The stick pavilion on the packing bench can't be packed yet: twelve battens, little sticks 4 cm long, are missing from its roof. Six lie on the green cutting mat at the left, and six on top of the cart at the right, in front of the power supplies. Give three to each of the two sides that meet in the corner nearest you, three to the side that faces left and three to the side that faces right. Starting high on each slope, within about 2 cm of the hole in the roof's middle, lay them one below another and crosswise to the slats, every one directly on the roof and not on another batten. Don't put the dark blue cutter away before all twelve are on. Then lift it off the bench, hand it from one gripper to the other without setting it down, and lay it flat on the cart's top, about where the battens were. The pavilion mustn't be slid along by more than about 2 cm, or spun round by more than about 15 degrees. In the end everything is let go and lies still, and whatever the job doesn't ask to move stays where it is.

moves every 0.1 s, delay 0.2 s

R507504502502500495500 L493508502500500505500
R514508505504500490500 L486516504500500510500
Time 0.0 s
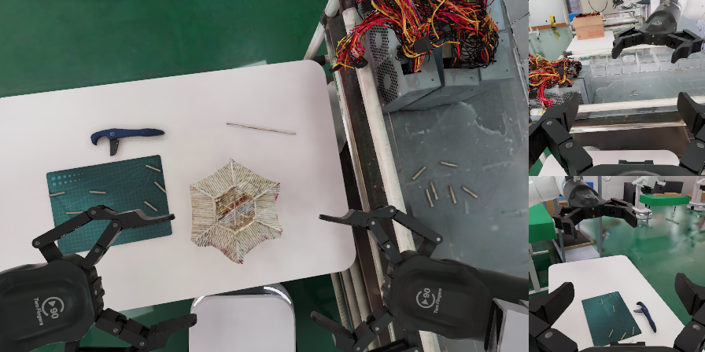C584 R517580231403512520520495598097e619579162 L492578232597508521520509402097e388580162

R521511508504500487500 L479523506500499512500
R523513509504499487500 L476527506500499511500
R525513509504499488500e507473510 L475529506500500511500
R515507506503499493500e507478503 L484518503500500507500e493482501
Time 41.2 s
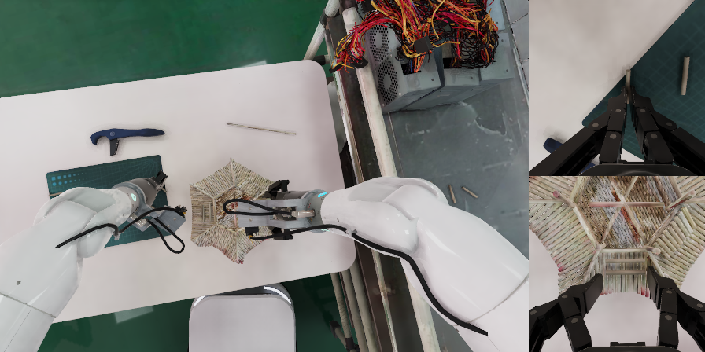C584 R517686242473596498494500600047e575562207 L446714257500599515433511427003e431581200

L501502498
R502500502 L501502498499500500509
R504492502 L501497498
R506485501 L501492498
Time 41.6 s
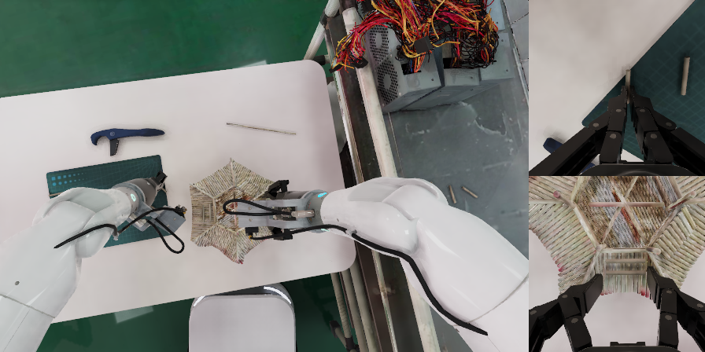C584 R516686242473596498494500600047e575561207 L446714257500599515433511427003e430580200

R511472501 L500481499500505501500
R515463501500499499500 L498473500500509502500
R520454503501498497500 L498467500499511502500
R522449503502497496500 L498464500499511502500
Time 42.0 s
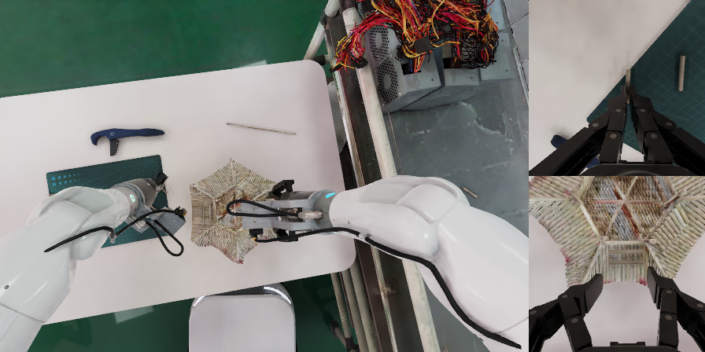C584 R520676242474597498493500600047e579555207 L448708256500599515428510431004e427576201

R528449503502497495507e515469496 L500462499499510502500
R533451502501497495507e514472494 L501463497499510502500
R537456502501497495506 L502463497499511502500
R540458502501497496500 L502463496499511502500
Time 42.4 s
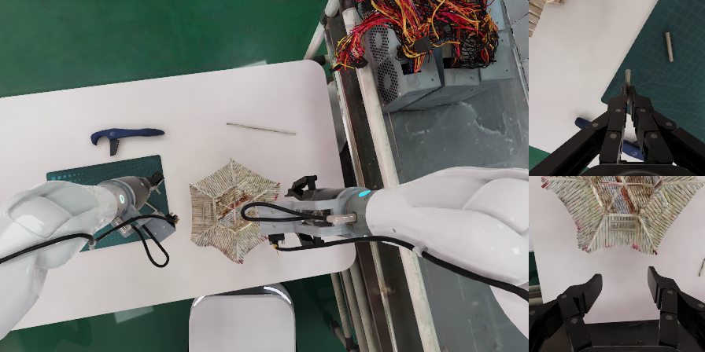C584 R531657242480598499489499599052e584543206 L448693256500599513419508442004e422567203

R538468502501498497500 L502468496499509501500
R535476503501499497500 L503473496499508501500
R533481501501499497500 L503476495499507501500
R521488501 L503485497499504501500
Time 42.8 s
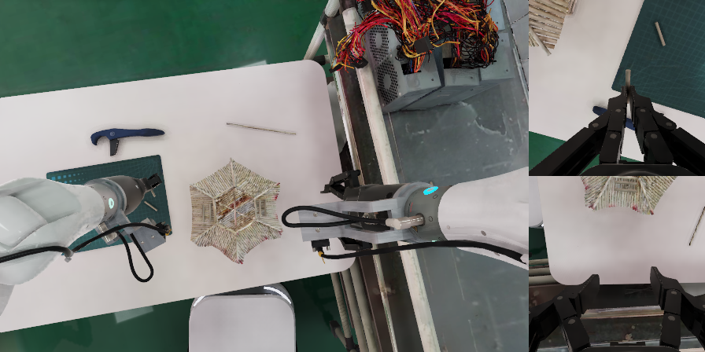C584 R545644243486599499484498599053e589534204 L449680255500599512411505454004e420559204

R524492501500500498500e506487494 L503485496499504501500
R531492501500498497500e506486494 L506481494499506501500
R538489504501499497500 L509476494500507501500e499490501
R523494501 L505486496500504500500e499495500
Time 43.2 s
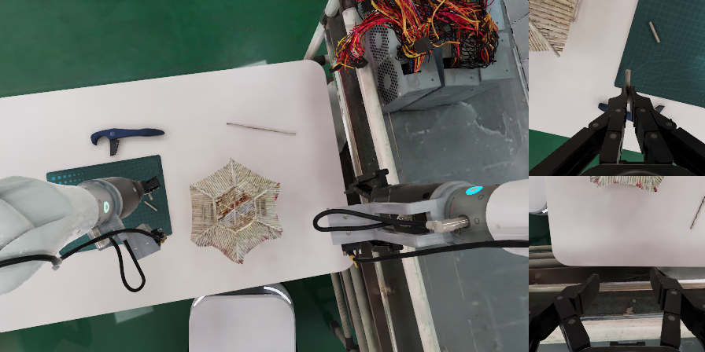C584 R556639244489599500482498598053e592531201 L451673253499599511408504461004e419555204

R525498500500500498500 L506488494499505500500
R531499501500499497500 L509486491499506501500
R540499502501499496500e508493493 L514482489499507501500
R525499501e505491494 L509489492500505501500
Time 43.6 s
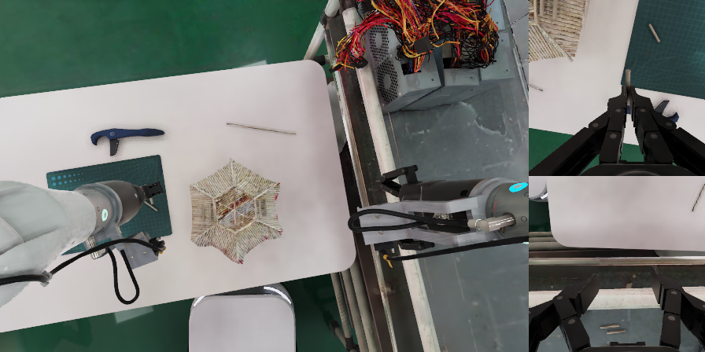C584 R567638245492600500480498598053e595528199 L454667251499599511406503467004e419552205

R524501501501500499500 L511495491500505501500
R530503502500499498500 L515498488499506501500
R540505501500500497500 L519498485499507501500
R525505499 L512499490500505501500
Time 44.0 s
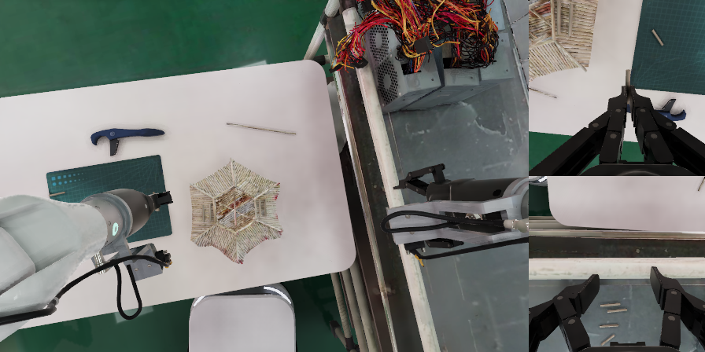C584 R578638246495600501477498597053e597527197 L459664247499599510403502475004e421549205

R524508499500500498500 L511505492500505501500e507495503
R529513500500498497500e503503499 L513510493500506501500e510498503
R537516500500499496500e504505499 L520512490500508500500
R522510500 L512508493500505500500
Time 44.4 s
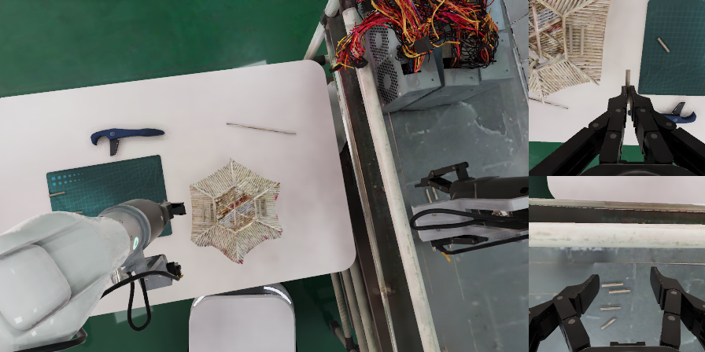C584 R589641246498600501475498597053e599529197 L465666243499599510402501482004e424549207

R518515500500499498500 L509512495500504501500
R522523500500498498500 L510517497500506501500
R528529498500499497500 L514522494499507500500
R518518498 L508513498500504500500
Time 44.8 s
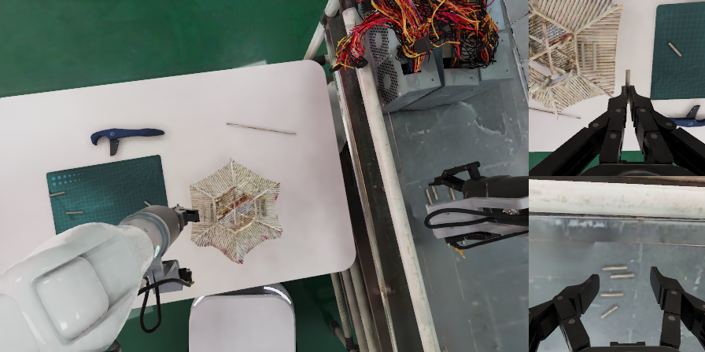C584 R598648247501600502472499596053e600532196 L470671241499599510400500490004e427551208

R510518499500499498500 L506511499
R507521501 L505511500
R508523498499499498500 L506513498
R507518499499499498500 L505510500
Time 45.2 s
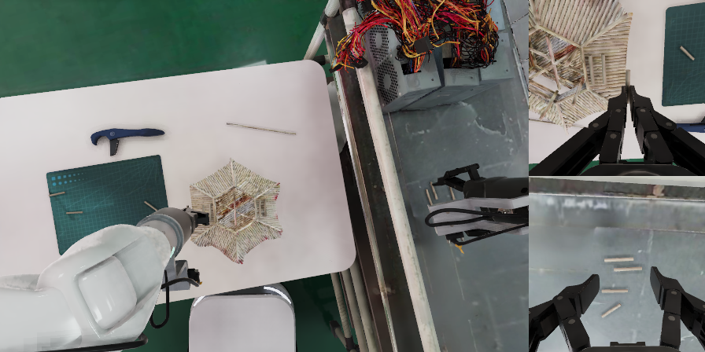C584 R603656247504600502471499596053e601537197 L473676241500599510400500494004e430555208

R504515500 L504508500
R503511500500499498500 L502506500
R503509499 L502505499e502509499
R501508499 L502505500e502510499
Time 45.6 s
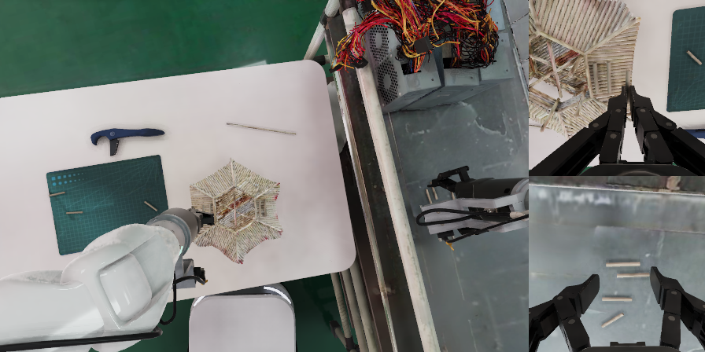C584 R605662247506600502471500596053e601540197 L474679241500599510400500494004e431558208

R501508499 L501505499
R502508499 L501504500
R501508500 L502504500
R500507500 L502503500
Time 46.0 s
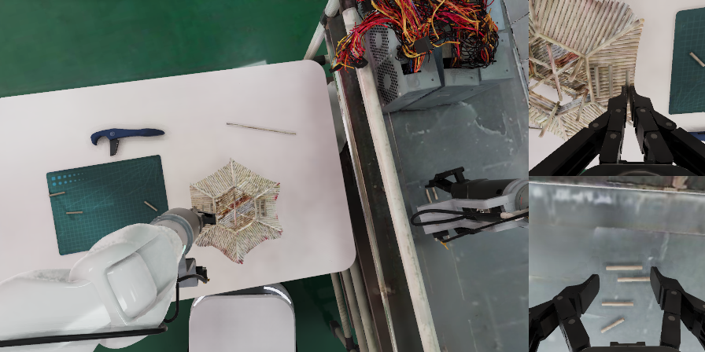C584 R606665247507600502470500595053e600542198 L474681241500599510400500493004e432560208

R500504500 L501502500
hold
hold
hold
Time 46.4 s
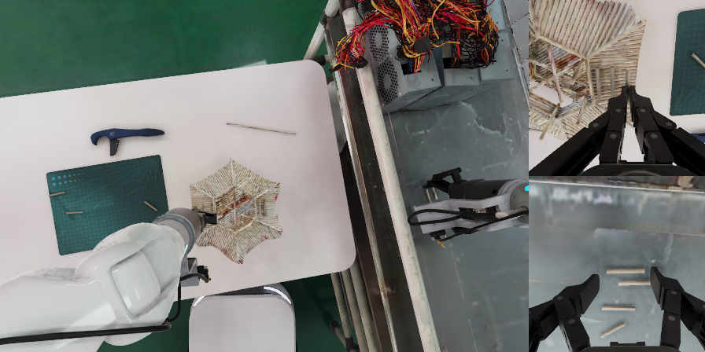C584 R606666247507600502470500595053e600543198 L475682241500599510400500493004e432561208

R500503500500499500495 L500503499
R500506501500500499495 L500505499
R500505500500500499495 L500505499
R500504500500500500495 L500503500
R501503499 L500502500
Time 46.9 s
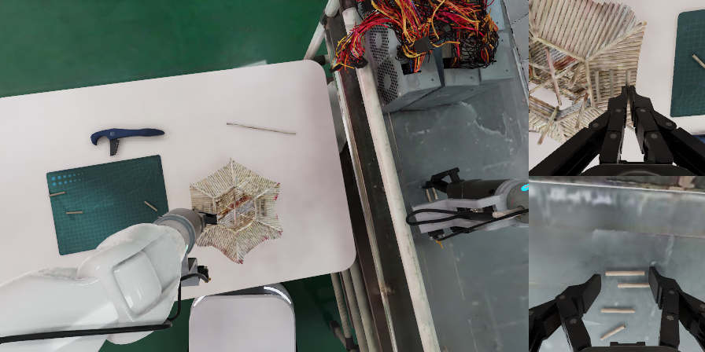C584 R605668248507600502470500595049e600544198 L475683240500599510400500494004e432561207

R501502499 L500502500
R499501500500500500495 L500501500500500500514
R499500501500500500495 L500500500500500500506
R499500500500500500495
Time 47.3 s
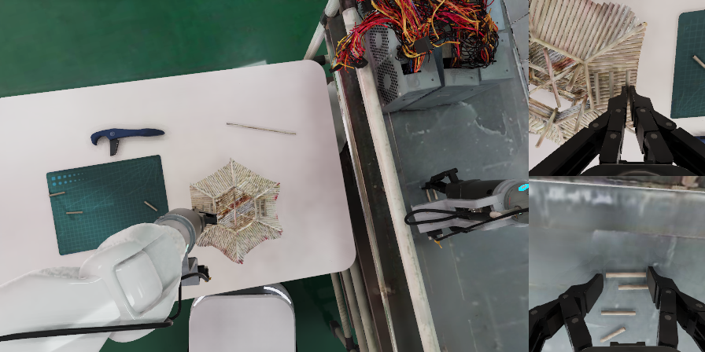C584 R606669247508600502470500595045e600544198 L475684240500599510400500494007e432562207

R499500500500500500495
R499500500500500500495
R500500500500500500495
R500500500500500500495
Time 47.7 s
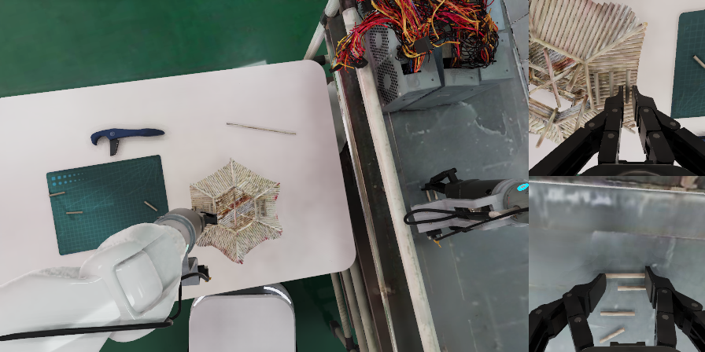C584 R606669247508600502470501595039e600544198 L475684240500599510400500494009e432562207

R500500500500500500495
R500500500500500500509
R500493500 L499496500
R499486500500501501500 L497491500
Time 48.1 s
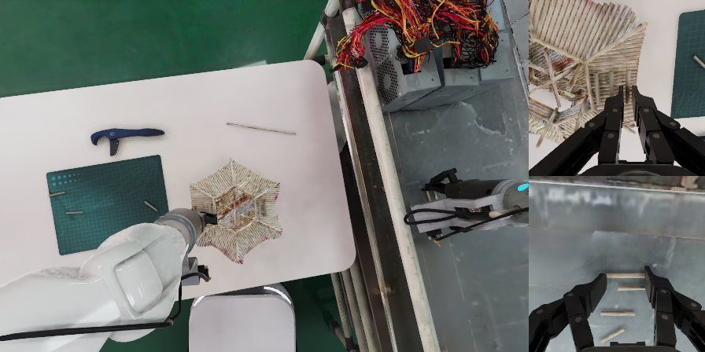C584 R606669247508600502470501595039e600544198 L475684240500599510400500494009e432561207

R496472501500502503500 L493482500
R493462500500503504500 L490476500
R483455502501504504500 L486471501499495500500
R475453500501504504500 L482470501498491499500
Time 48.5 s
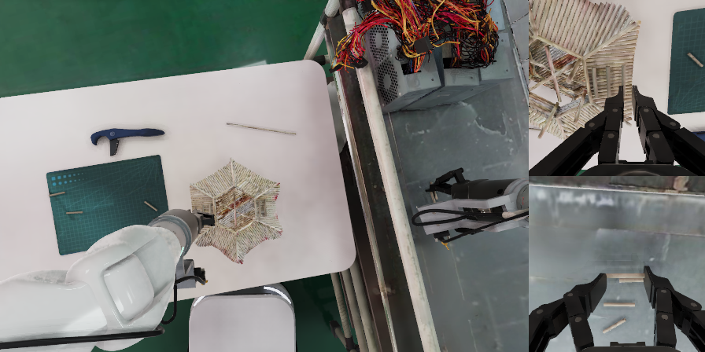C584 R604659247505600501472500596039e600539198 L473678240500599510400500494009e430558207

R469463500500502504500 L481474502499490499512e483486497
R469474500500502503500 L480481502499490499512
R467481499500501503500 L482484501499492499508
R465484500500501503500 L479489502499491499500
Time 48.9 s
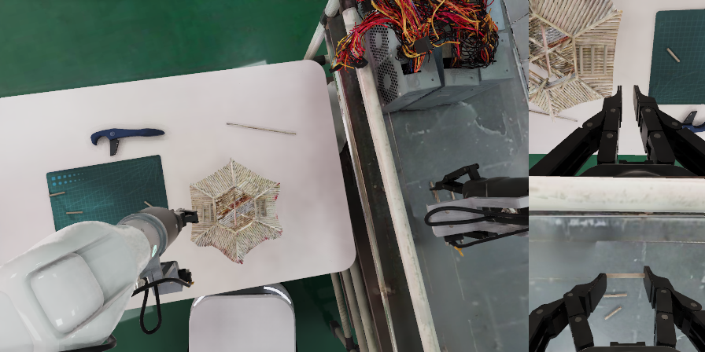C584 R594645246500600501477499597039e600531196 L466668240500600508402501482018e424552206

R464488499500501503500 L477494503499491499500
R463491499500501503500 L475496503499491499500
R463494500500501503500 L476501504499492499500e485493494
R462496500500501503500 L477507503499492499500e486496494
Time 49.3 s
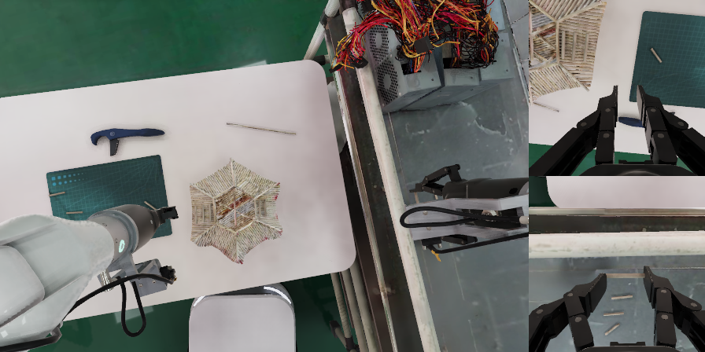C584 R580640245496600501480498598039e597527197 L457665241500600507405502470020e418550204

R461498499500501503500 L479511504500491499500
R462501500500501503500e486493507 L483515503500491499500
R462504500499501503500e485495508 L485520502499491499500
R464505499499501502500 L487522502499492499500
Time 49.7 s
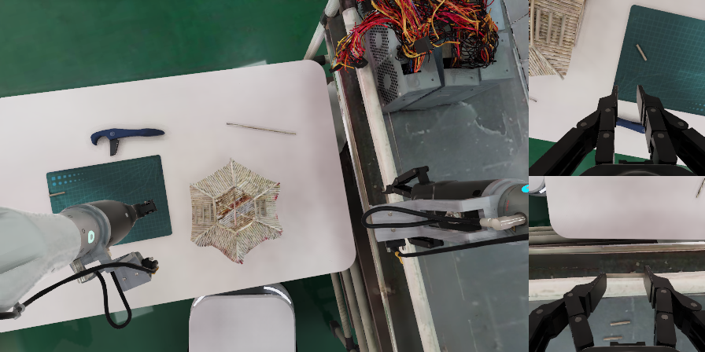C584 R564640245491600501483498598039e594526199 L449668242501600507409503460020e413550202

R465510498500502502500 L489523502500492499500
R464514498500501503500 L491523501500492499500
R466516498499501503500 L492523501499491499500
R468519498499501503500 L493524501499491499500
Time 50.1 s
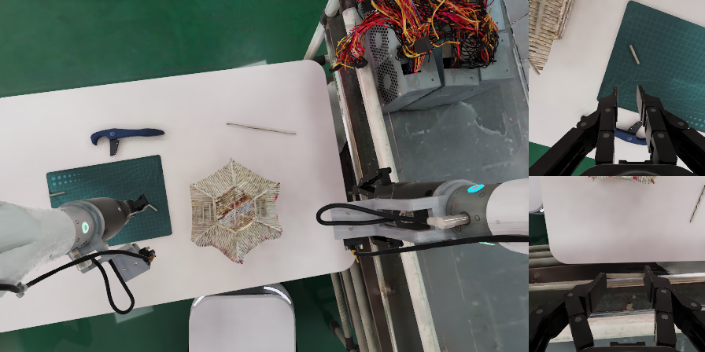C584 R551643244488599500486498599039e589526202 L445677243502600506414504449020e412556200

R469522497499501503500 L496525501500492499500
R470524497499502503500 L497525500500492499500
R473526498 L496525501500492500500
R476529498499501502500 L497525501499492500500
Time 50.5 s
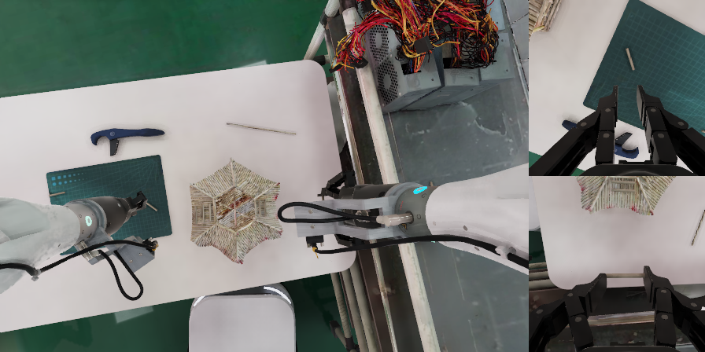C584 R538652243483599500489499599039e585531205 L442687243502600506421505439020e412561199

R478530498499501503500e493527506 L499524500499492499500
R481532498499502503500e495530505 L500524500500492498500
R481533499499502503500 L500525500500492499500
R483532499499502502500 L499524500499492499500
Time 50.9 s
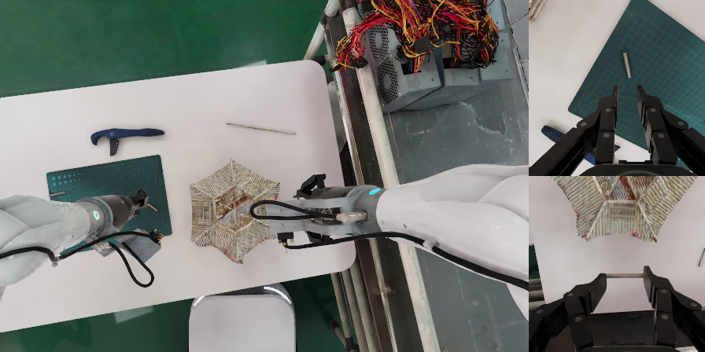C584 R529663243480598499491499600039e581540207 L441697243503600505428505431020e415567199

R489519499 L501514501500495499500
R492516499 L501513501500495499500
R494518501500501501500 L501515501500495499500
R494520498e497520500 L501516499499495500500
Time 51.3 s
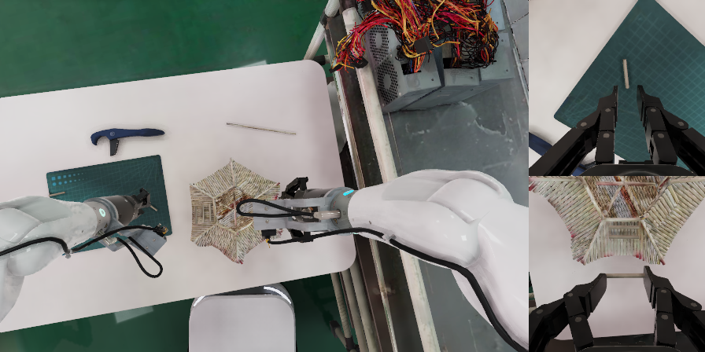C584 R524672243478597499493500600039e578548208 L441704244503600505434506425020e417572198

R495516499 L502512500499496500500
R495512499 L503509501500496499500
R496508499 L502507500500497499500
R497507500 L501506499
